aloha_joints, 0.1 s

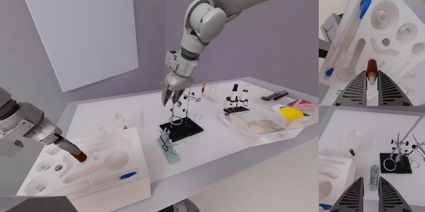R joints 52 -34 -124 -108 162 -40 -42, 279 -21 362, 40 19 -90, 45 -89 1, 44. L joints -74 4 -137 -138 64 27 28, 116 355 239, 31 -23 -92, 60 80 0, 31. Base. Camera -236 23 636, 87 0 -50, 0 -100 0
[-1.286, 0.066, -2.382, -2.416, 1.117, 0.476, 0.495, 0.26, 0.907, -0.601, -2.163, -1.892, 2.832, -0.695, -0.732, 0.36, 0.000, 0.000, 0.000]

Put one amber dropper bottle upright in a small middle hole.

[-1.270, 0.080, -2.386, -2.409, 1.120, 0.485, 0.489, 0.19, 0.907, -0.601, -2.163, -1.892, 2.832, -0.695, -0.732, 0.37, 0.000, 0.000, 0.000]
